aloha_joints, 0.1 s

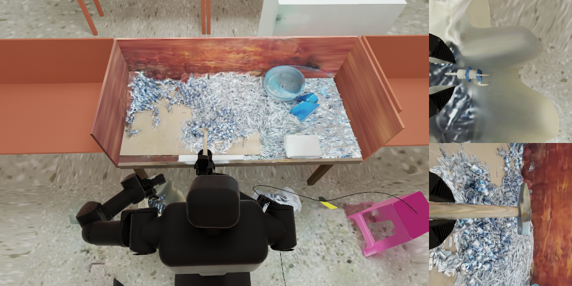R joints -20 -14 59 -119 -45 30 -78, 450 29 100, 94 -4 -34, -4 -100 1, 22. L joints -17 61 -52 -99 7 43 -38, 327 338 -210, 7 -16 -98, -92 -40 0, 30. Camera -160 10 1251, 50 -2 -87, -3 -100 1
[-0.291, 1.060, -0.903, -1.735, 0.130, 0.744, -0.662, 0.32, -0.354, -0.238, 1.026, -2.079, -0.778, 0.523, -1.365, 0.23]

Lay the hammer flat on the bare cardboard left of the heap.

[-0.293, 1.160, -0.840, -1.957, 0.187, 0.888, -0.694, 0.34, -0.354, -0.238, 1.026, -2.079, -0.778, 0.523, -1.365, 0.00]
